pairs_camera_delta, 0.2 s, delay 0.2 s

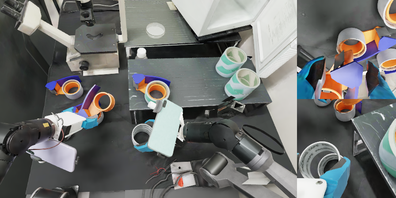R -19 136 606, -70 13 71, 34 -81 48, 86. L -237 68 617, 7 -1 100, -95 -30 7, 57. Camera 714, 7 -47 -88

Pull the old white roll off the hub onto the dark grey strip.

R: position x=-2 y=+6 z=+32 rotation rx=+2.1 ry=-0.5 rz=+1.2 grip=-27 | L: grip=-33
